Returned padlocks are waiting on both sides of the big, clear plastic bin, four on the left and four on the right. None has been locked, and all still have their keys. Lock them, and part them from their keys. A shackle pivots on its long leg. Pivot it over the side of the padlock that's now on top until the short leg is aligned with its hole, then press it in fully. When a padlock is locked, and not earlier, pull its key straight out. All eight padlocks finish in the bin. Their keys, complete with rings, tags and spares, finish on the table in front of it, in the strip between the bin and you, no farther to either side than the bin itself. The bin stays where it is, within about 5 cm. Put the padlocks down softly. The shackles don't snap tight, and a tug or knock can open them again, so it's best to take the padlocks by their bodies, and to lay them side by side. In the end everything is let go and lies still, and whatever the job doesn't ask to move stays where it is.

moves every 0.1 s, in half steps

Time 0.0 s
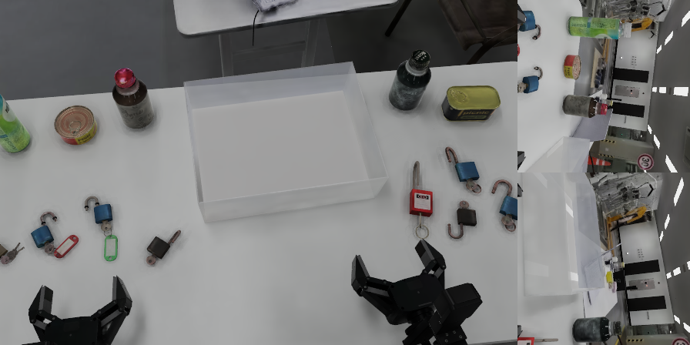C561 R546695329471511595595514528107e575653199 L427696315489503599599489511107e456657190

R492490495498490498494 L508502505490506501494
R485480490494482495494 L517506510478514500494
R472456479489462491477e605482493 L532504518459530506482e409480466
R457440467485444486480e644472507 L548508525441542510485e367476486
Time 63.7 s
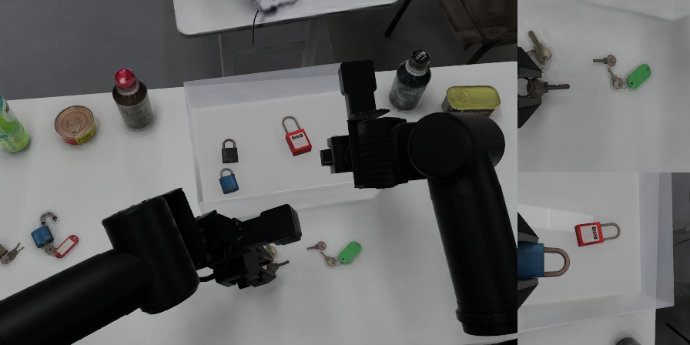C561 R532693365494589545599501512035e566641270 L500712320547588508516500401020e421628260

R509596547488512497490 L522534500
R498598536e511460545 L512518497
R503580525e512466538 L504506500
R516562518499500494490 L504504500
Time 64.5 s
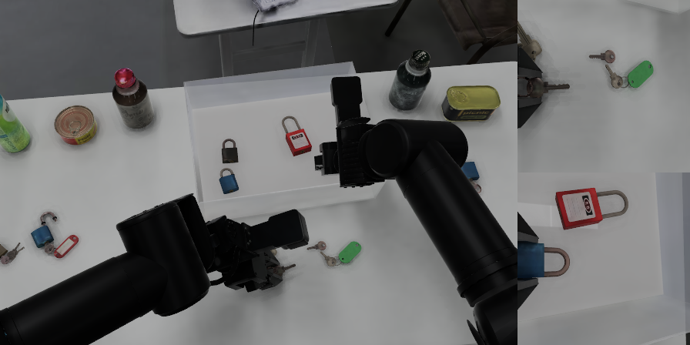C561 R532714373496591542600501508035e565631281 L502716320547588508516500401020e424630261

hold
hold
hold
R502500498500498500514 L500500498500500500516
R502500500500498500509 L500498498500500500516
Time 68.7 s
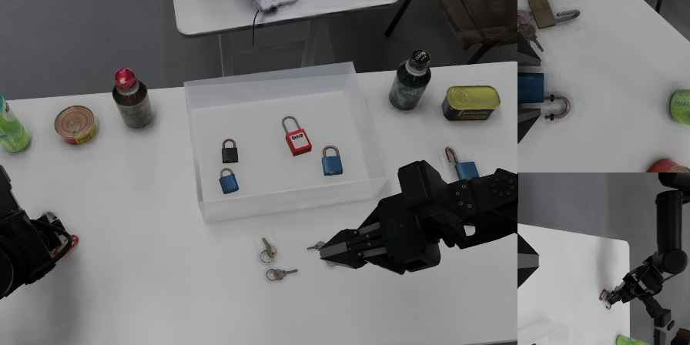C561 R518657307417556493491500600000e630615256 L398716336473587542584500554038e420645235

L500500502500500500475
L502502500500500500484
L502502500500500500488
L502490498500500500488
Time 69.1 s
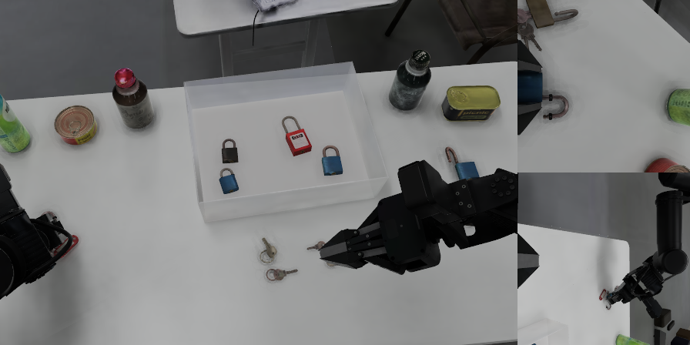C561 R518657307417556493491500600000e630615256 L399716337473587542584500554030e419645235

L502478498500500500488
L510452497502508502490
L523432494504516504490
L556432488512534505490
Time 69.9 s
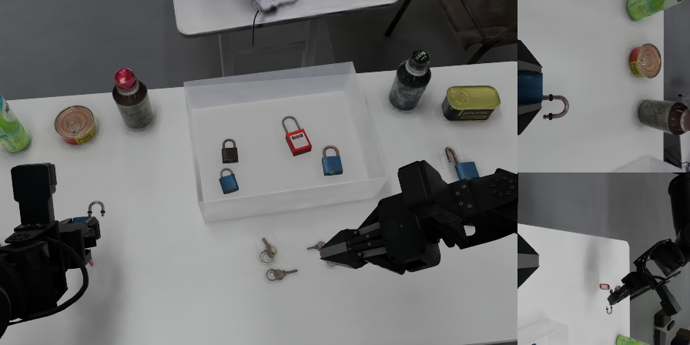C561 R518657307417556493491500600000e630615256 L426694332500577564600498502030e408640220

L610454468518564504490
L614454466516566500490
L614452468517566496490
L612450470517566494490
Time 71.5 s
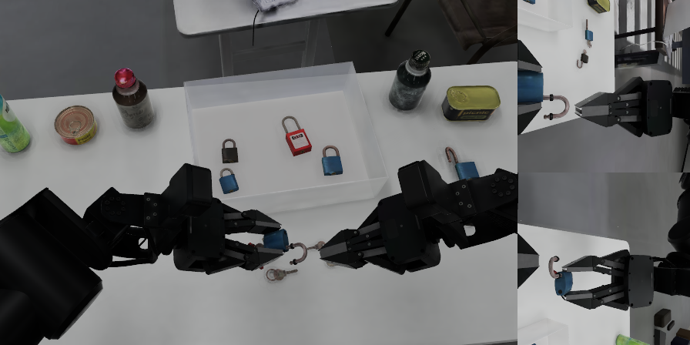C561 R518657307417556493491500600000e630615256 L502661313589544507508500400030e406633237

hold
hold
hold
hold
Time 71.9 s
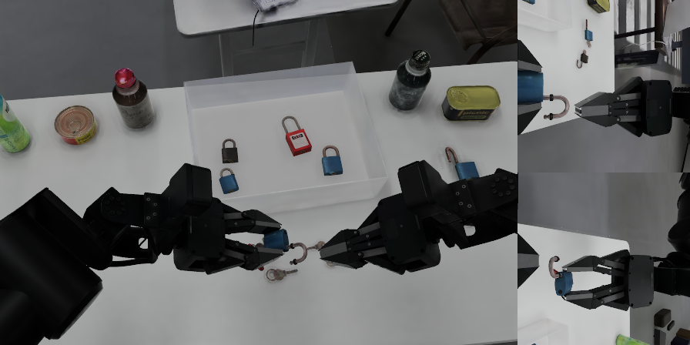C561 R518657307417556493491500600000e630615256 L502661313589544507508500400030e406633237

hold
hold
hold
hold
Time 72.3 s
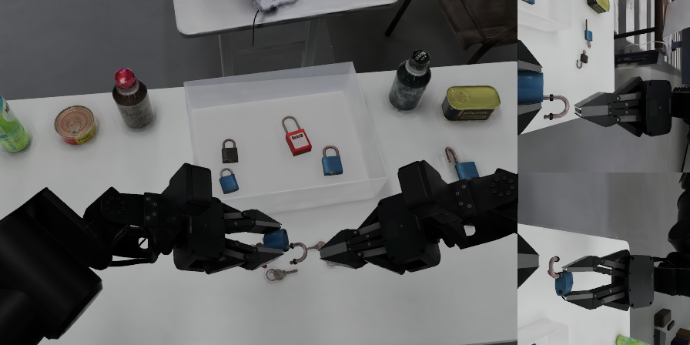C561 R518657307417556493491500600000e630616256 L502661313589544507508500400030e406633237

hold
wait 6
R476520495500502500500
R453538491500504502500
R451516487
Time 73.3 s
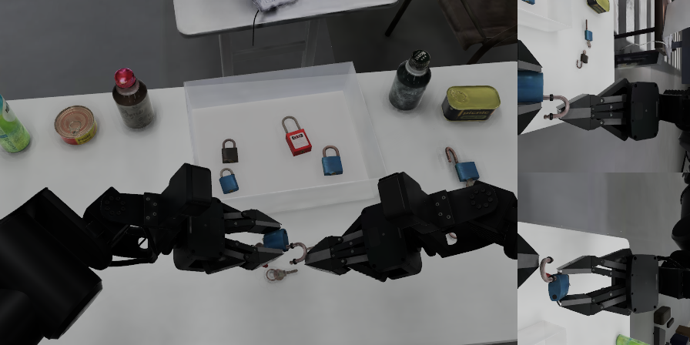C561 R512661306417555494493500600000e627619258 L502661313589544507508500400030e406633237

R462490494
R464462502
R464448502
R471456525
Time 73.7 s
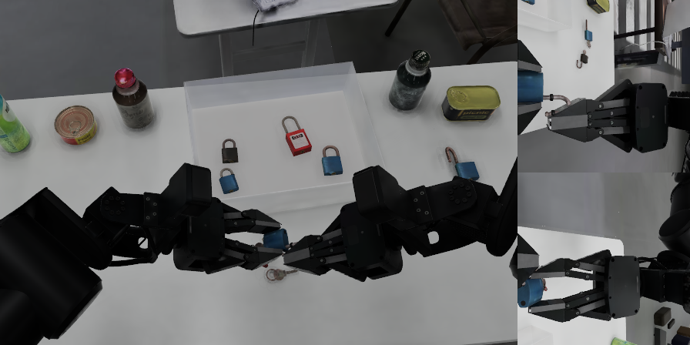C561 R506655305417555493493501600000e623621262 L502661313589544507508500400030e406633237

R481472546
R494494558
R500504556
R504510537
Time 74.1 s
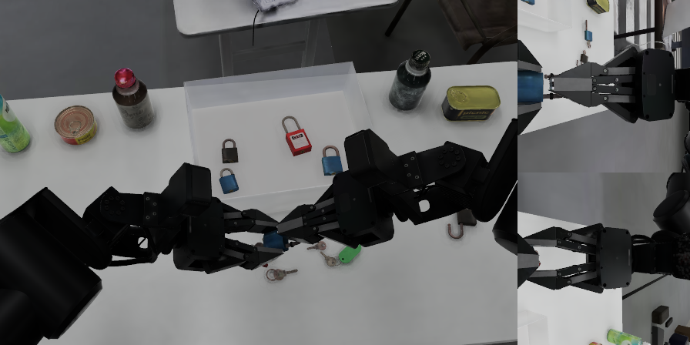C561 R504654314417555494492500600000e619622266 L502661313589544508508500400030e406633237

R504508517
R505504507
R508502505
R526486501
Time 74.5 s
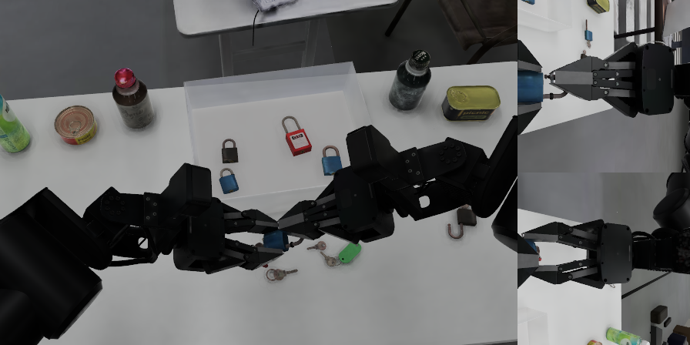C561 R505654316416554494492500600000e619622266 L502661313589544507508500400030e406633237

R540472498
R537490496
R525512491
R503524490
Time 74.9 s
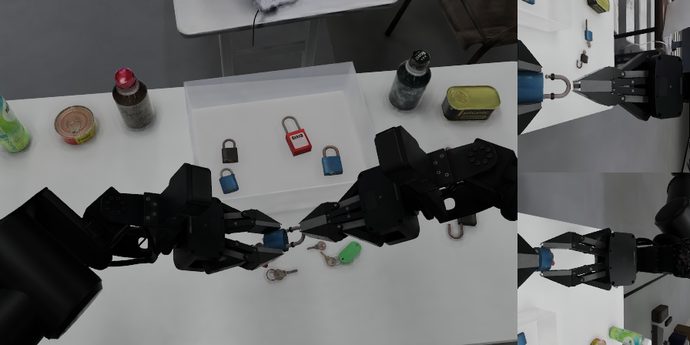C561 R511653314417555494493500600000e624618263 L502661313589544507508500400030e406633237

R484524496
R478518500
R486512500
R494506501
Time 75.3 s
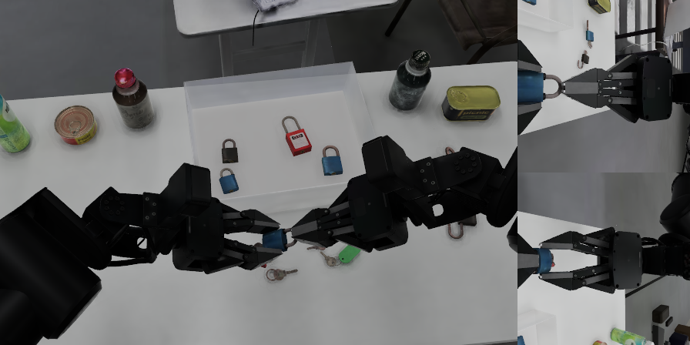C561 R509656314417555494493500600000e622621263 L501661313589544508509500400030e406633237

R496504500e494512497
R506500501e501506494 L504498500
R516496502 L504498498
R532506503
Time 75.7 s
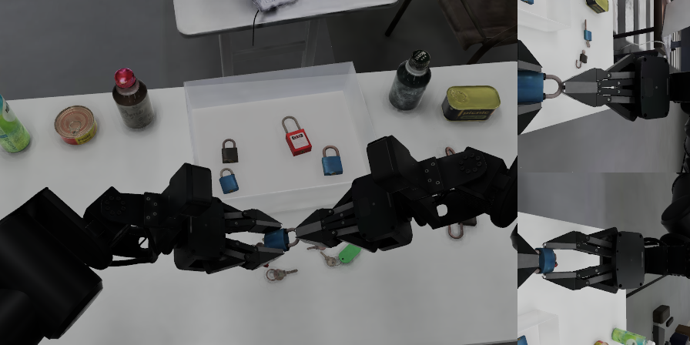C561 R511656314417555494492500600000e623621262 L502661313590544507508500400030e406633237

R542514504
R530514505
R510506505
hold
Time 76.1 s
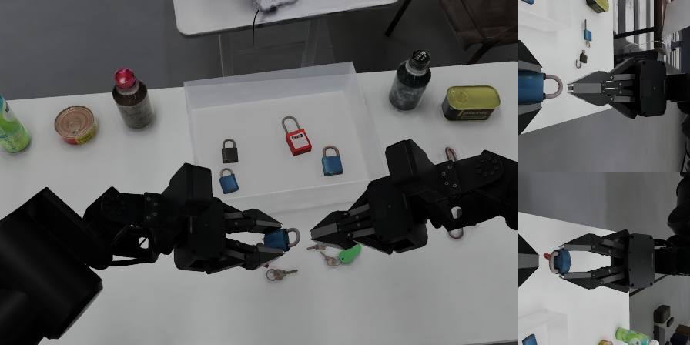C561 R515658314417555494493500600000e626620259 L502661313590544507508500400030e406633236

hold
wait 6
R504504500501498512514 L502498500501500490490
R508506501499498526508 L506498501502500480490
R512520499494502534515 L508500499501500470490
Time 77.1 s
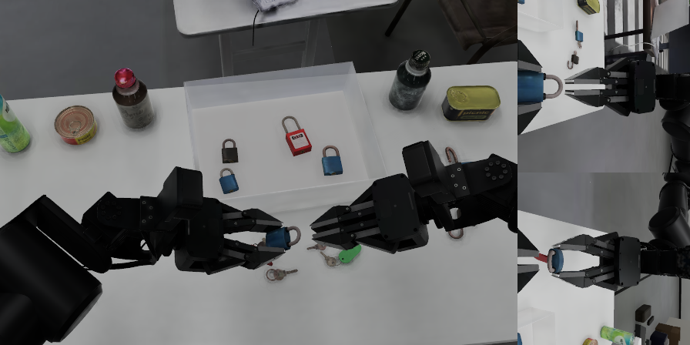C561 R516657315410543493491498600009e625623257 L503660313593535508508501400030e408636235

R510522499494502540510 L510500499500500462490
R500538496493500546529 L510502501500498460490
R492552497493500550525 L510502501501498458490
R485556494491502547515 L510500499501500456490
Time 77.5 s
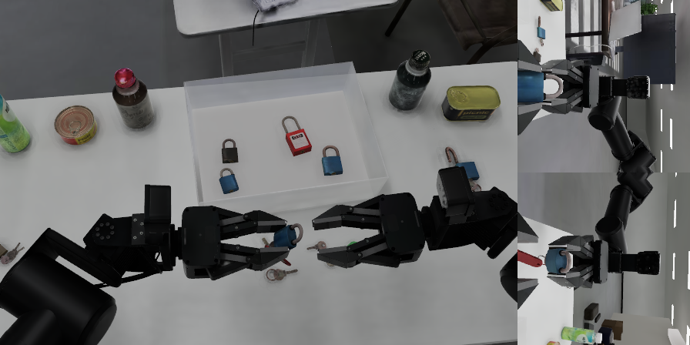C561 R515663314401509491491497600037e616635251 L505659313600505508508501400030e416644231

R480550496491502545500 L512502501503500456490
R482534498491500543500 L510500503502498462490
R484522502494502542500 L510500503500498466490
R486508502495502530500 L506498503501500474490
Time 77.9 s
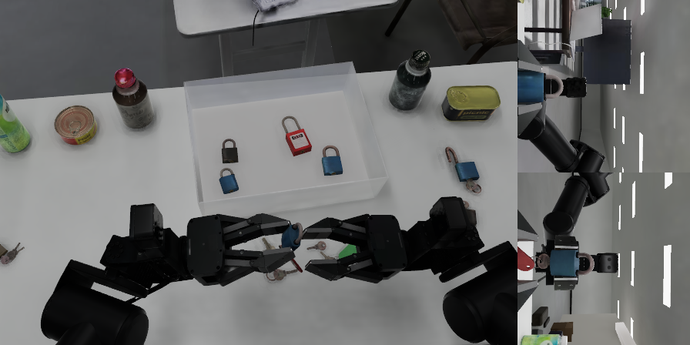C561 R512668314402481491491498600039e599647250 L506659313598481508508500400030e427650231

R486502502496502518500 L506500503502500482490
R478492502499502508500 L502496502501498492490
R464490500 L502496502
R466490496500498500489
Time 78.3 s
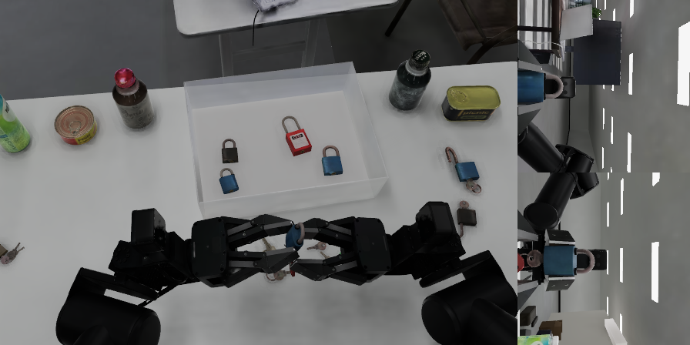C561 R507668314404473492492499600038e592649250 L507659314596474508509500400030e431652231

R472490495500498500489
R486494499500500500471
R494498497500500500476
R498500498500498500484
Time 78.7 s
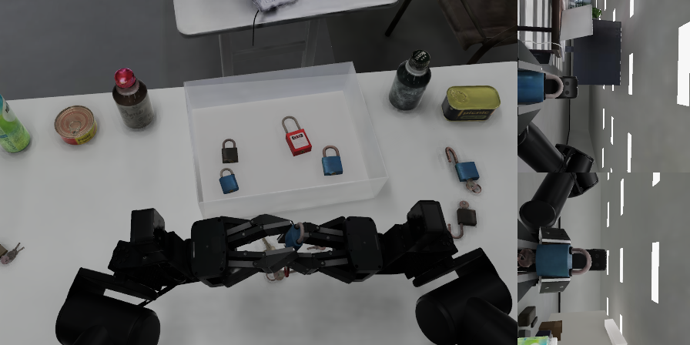C561 R504667314404473492492499600023e592649251 L507659314596474508509500400030e431652231

R498500498500498500485
R496504498500500500485
R496506498
R494520497
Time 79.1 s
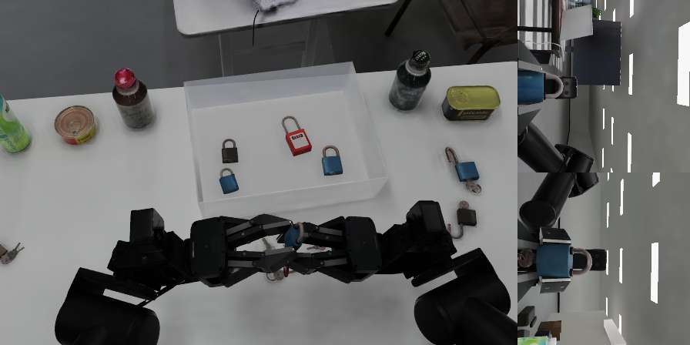C561 R504668313404473492492499600023e590650251 L507659314596474508509500400030e431652231

R490534497
R488540499
R488540501
R496532504500500498486 L493508513503496510490
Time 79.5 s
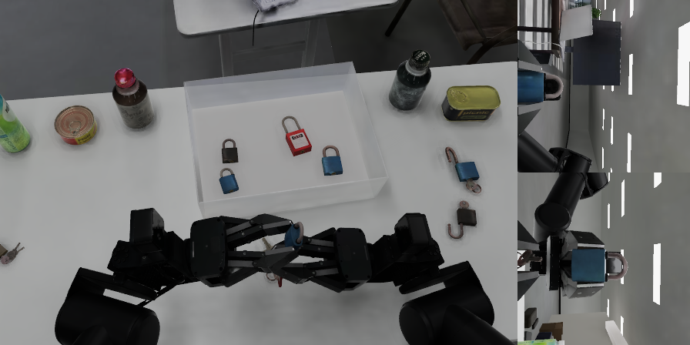C561 R502676312404474492492499600019e584651252 L507659314596475509509500400030e430651231

R505524507500500498487 L485518527504490523490
R531530507503500476490 L468534557505480547490
R550540507503500456490 L455548582507472567490
R580538503507496434490 L444550593504472577490
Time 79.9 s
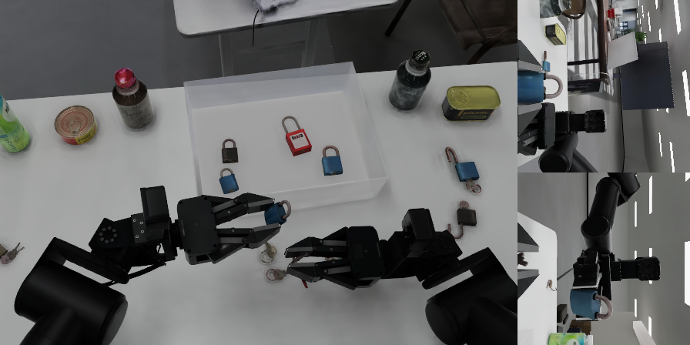C561 R509684314400497492492500600018e592648253 L500669328596512526525509404030e421647234

R500500500500500500490 L500500500500500500490
R500500500500500500490 L500500500500500500490
R491526493496500481490 L490548515491490523490
R527504507503500490490 L486498515503498510490
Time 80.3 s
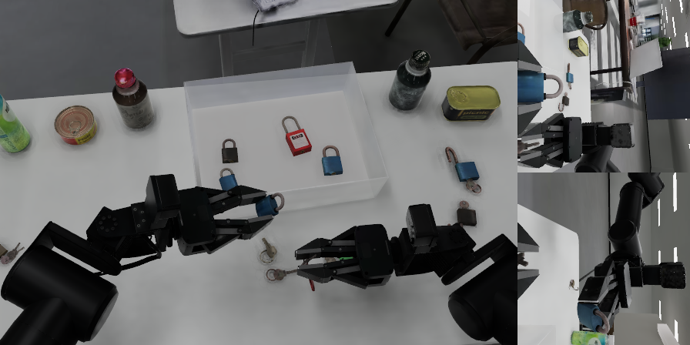C561 R511685314400504492492500600018e599645253 L499671330594520528527510404030e418644235

hold
hold
hold
hold
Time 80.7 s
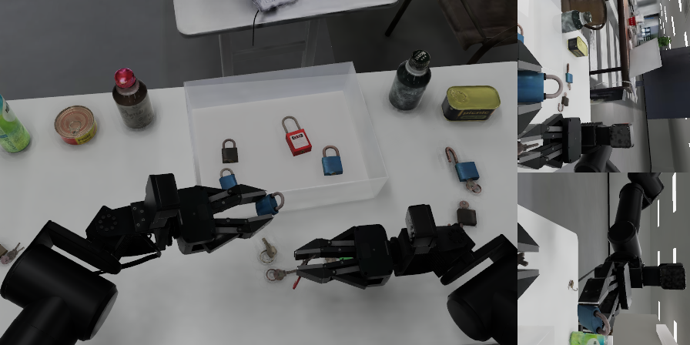C561 R511685314400504491491500600018e599646253 L499671330594520528526510404030e418644235

hold
hold
hold
hold
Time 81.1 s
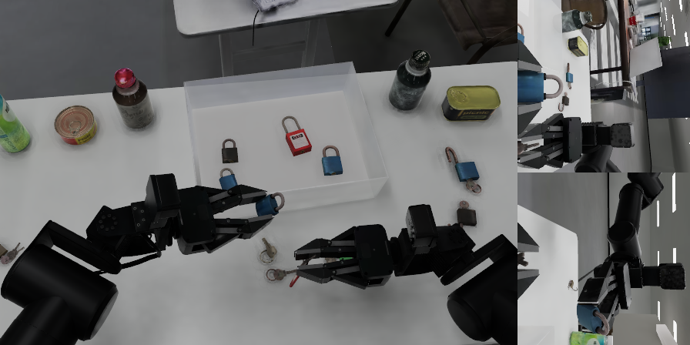C561 R511685314400504491491500600018e599646253 L499671330594520528526510404030e418644235

hold
hold
hold
hold
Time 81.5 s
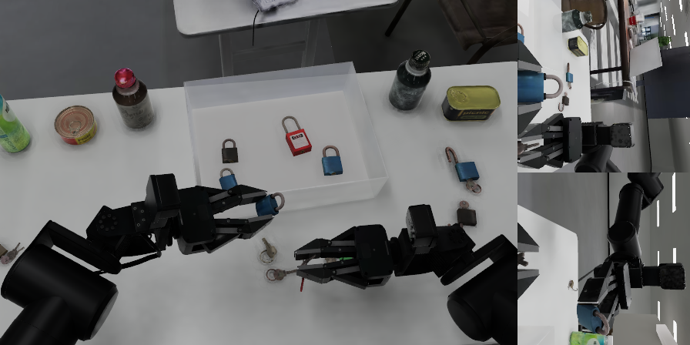C561 R511685314400504491491500600018e599646253 L499671330594520528526510404030e418644235

hold
hold
hold
hold
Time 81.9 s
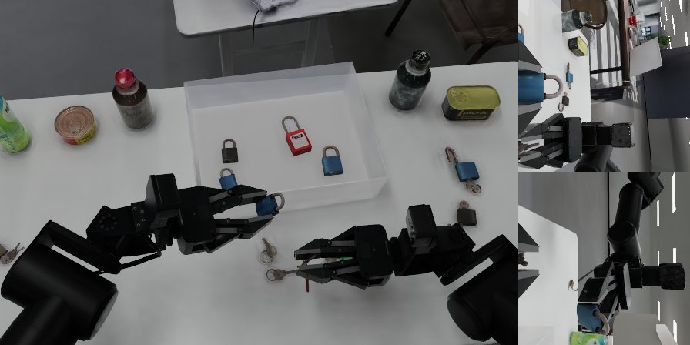C561 R511685314400504491491500600018e599646253 L499671330594520528526510404030e418644235

hold
hold
hold
hold
hold
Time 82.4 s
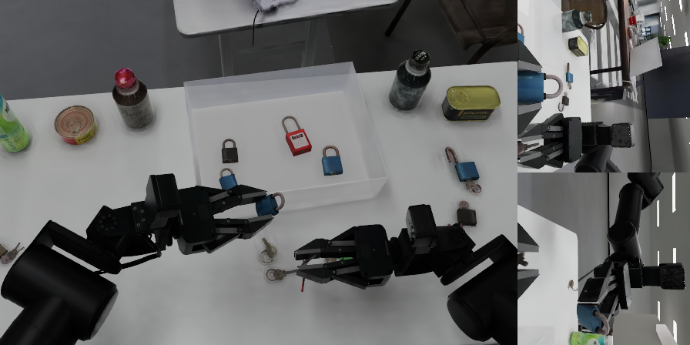C561 R511685314400504491491500600018e599646253 L499671330594520528526510404030e418644235

hold
hold
hold
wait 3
R510502499501500488490 L493506511499496510490
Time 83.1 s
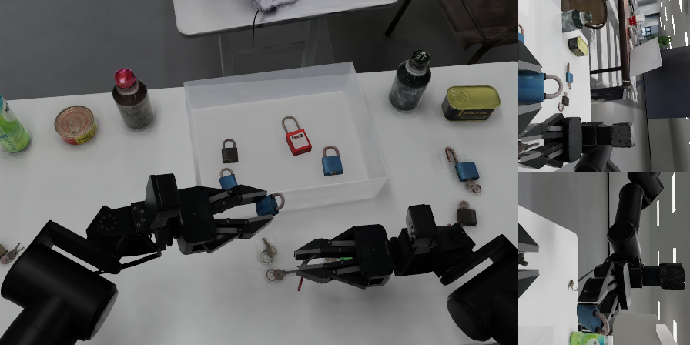C561 R511685314401506492492500600018e601644253 L498672331594521528527510404030e418644236

R522506500502498478490 L485514525498492520490
R552512500505496456490 L468522553498486540490
R570516501507496436490 L458534574496482560490
R586512503512494427490 L450530587493484568490
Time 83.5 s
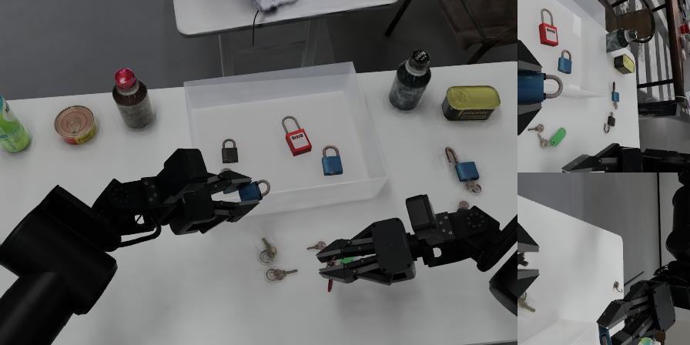C561 R522690315410542490490501599018e616634254 L491680342577553536532516407030e417638244

R586510501512492425490 L450530593487484569490
R582512501512492427490 L464536591483488561490
R576512504514492429490 L481542584483492550490
R542526501510494447490 L507566567489494531490
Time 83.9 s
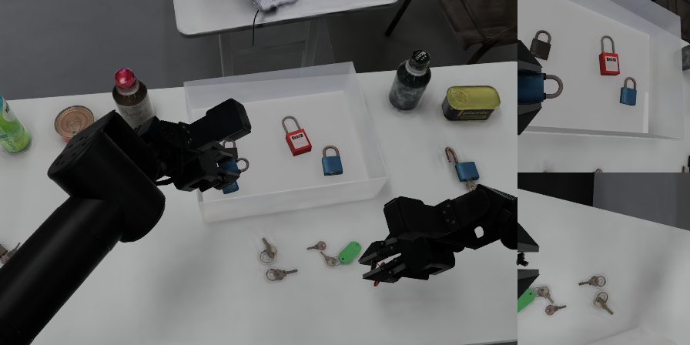C561 R539695315444582492486500599018e625622258 L484691359546583532533518407030e428630263

R510536501508496467490 L528580553497498514490
R477556493502496484490 L533592532497498506490
R456562493 L531586526
R462558494e462542502 L522566516
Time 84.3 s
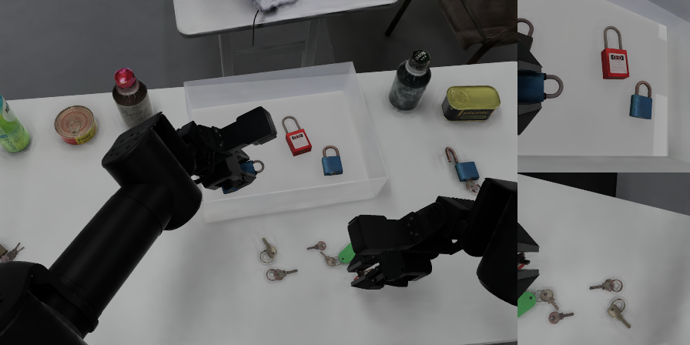C561 R535706315453588493484500599018e619626262 L490708366542585532533518407030e446629271

R475546493e470534497 L515548512
R485528494 L507526509
R494516499 L504512504
R498508500 L500504504
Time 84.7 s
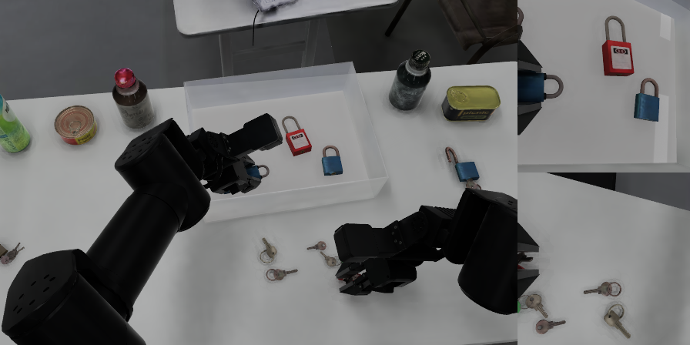C561 R532710314453588492484500599018e615630262 L492714367542585531533518407030e456626274

R500506500
R502504498
R504504498
R504504498
R504504498
R504504498
R502504498
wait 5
R496512498 L498500500500500500514
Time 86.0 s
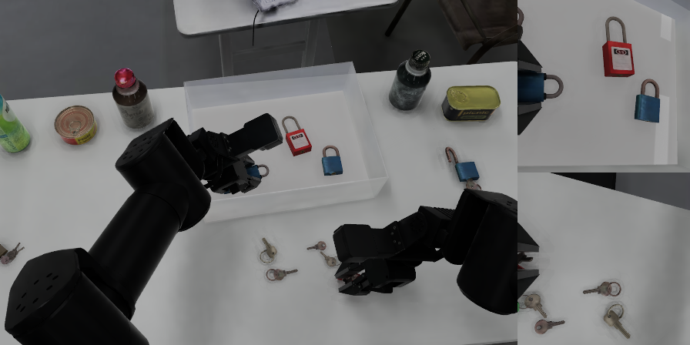C561 R532711314453588492484500599018e615630262 L492714367542585532533518407030e457626274

R490522499 L498500500500500500508
R490526495 L496490498500500500505
R495530489 L492480495
R503528486496502496517 L482454484
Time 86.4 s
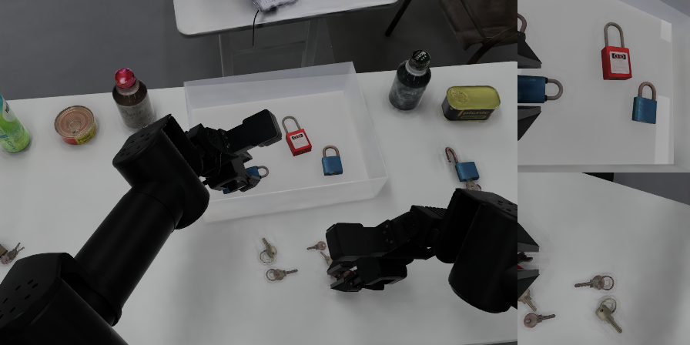C561 R529712316452588494484498599020e613631262 L491710367541585532533519408038e449628272

R508526485496502496517 L475432475
R505502488496500498511 L465410468
R500474502 L460400460
R511452511502504502500 L470404442501506490492
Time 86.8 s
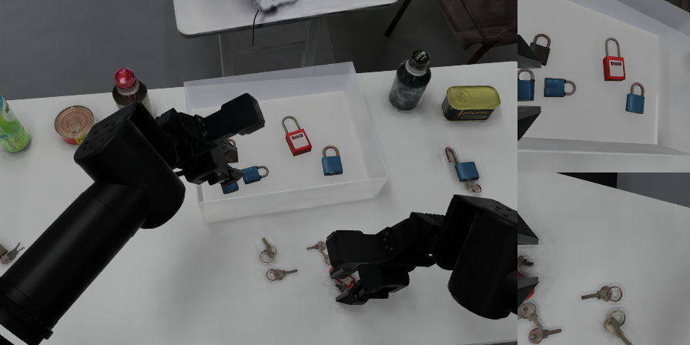C561 R530712313454588492485501599032e614631262 L484691360543585532533518407037e429629265

R520436520502510502500 L484412424504510484492
R548448543502530502500 L496428403502512480483
R566462559502548502500 L508434390501514476486
R589482570502560500508 L510440384499516474482
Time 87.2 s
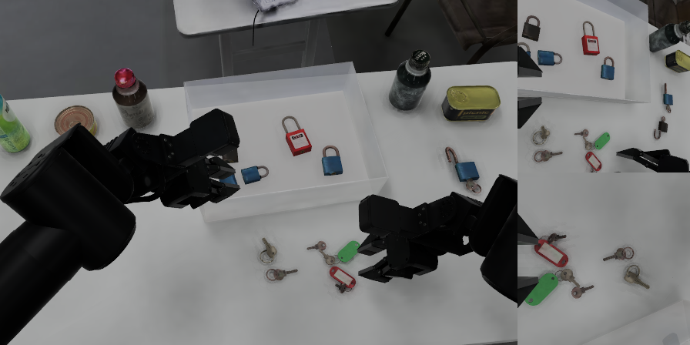C561 R542704323453588506512500599034e620628258 L485674340559576528527515405018e412629251

R592488576502564502508 L510440384497516474488
R598494577500566504509 L514442385493516475491
R600494581502568502505 L519442383493518475500
R600494579502568502506 L522446390493518475493
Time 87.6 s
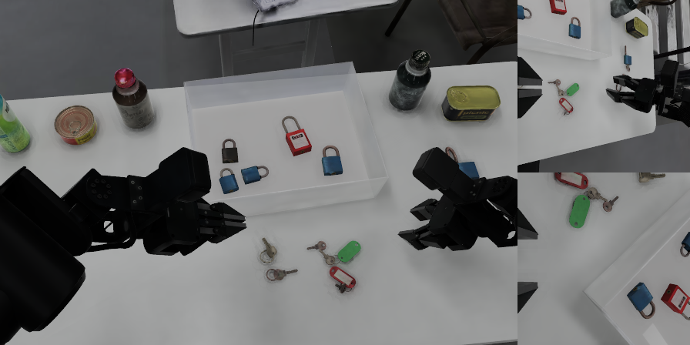C561 R563704339461588528557499582043e621630254 L489661317575564517516507402002e402628238

R594494578502566504505 L521452394490518479495
R598494579502568504507e458540498 L514466423492512485500
R594492580502568504505e447542508 L507478450493508491500
R590496578502566504506 L503492476496504496500
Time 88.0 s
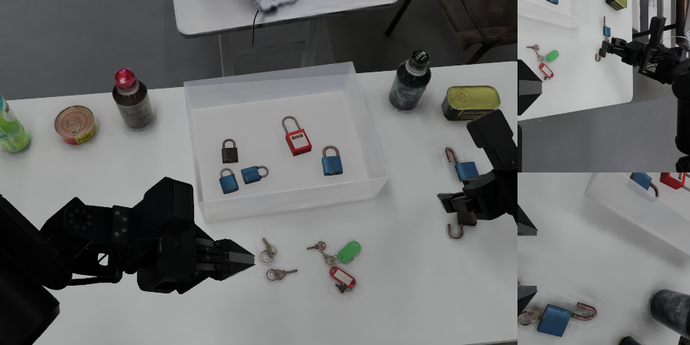C561 R584704354480588544589498545050e613637254 L492654303582556507509500400000e398626231

R586494578504564504500 L501498492
R561504565504548504500 L500500496
R537518552503532506500
R516520534502516504500
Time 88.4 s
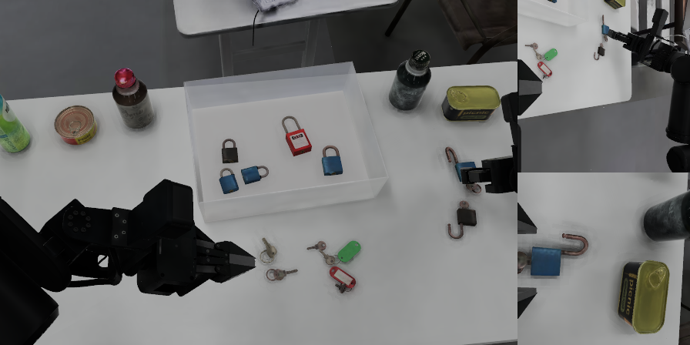C561 R596707365493587549599499517053e604639260 L493654303583556507508500400000e397626230

R502516518
R497504510
R493498505
R495496506
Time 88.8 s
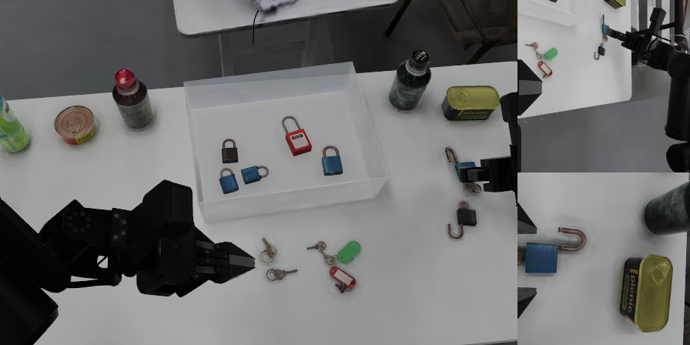C561 R597709367493587549599499515053e603639262 L493654302583556507508500400000e397626230

R495496506
R495494506
R495494506
R498496504
R498496502
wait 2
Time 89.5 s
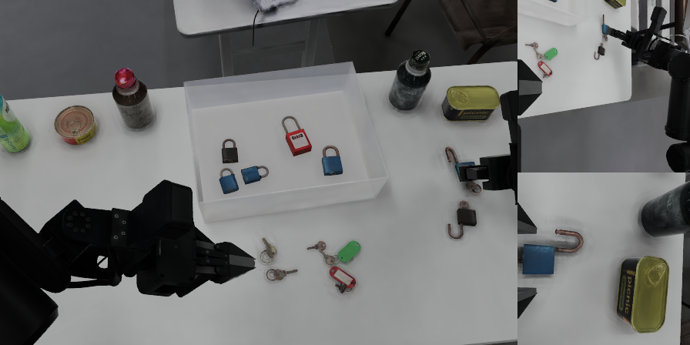C561 R597709367493587550599500515053e602639262 L493654302583556507508500400000e397626230

hold
hold
R497518508500504500500
R496534516500508500500
R496538518
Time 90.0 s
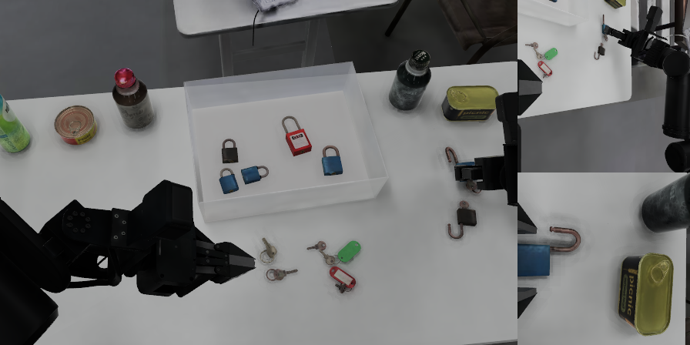C561 R596713369494586550599500511053e600639264 L493654302583556507508500400000e397626230

R496532518
R499518512500500500493
R499510506500500500493
R502504502500500498472
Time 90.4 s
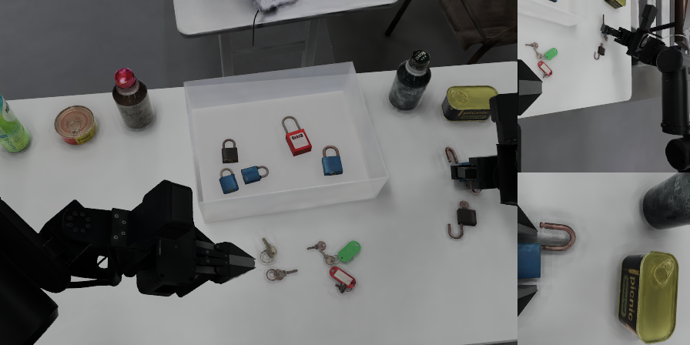C561 R596716371494586550599500511044e597638266 L493654302583556507508500400000e397626230

R500504500500500500475
R500502500500500500485
R500502500498500500489
R502490498498500500489
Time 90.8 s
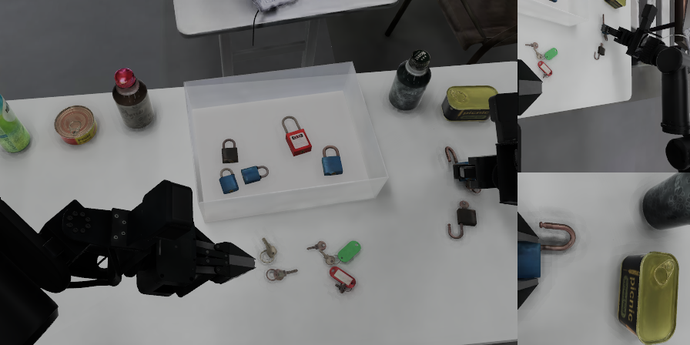C561 R595716371494587549599500511035e598638266 L493654302583556507508500400000e397626230

R502478498500500498489
R492450495504494498490
R479432488506488501490
R453432469512474501490
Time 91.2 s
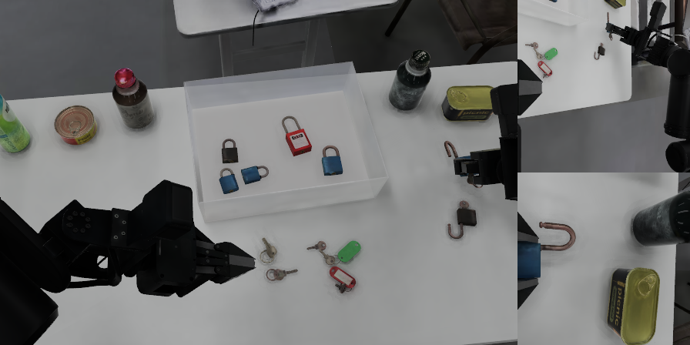C561 R591706369490585552598500518035e602639262 L493654302583556507508500400000e397626230

R427440452516460504490
R411452434516452504490
R407454432518452504490
R403456429515450508490
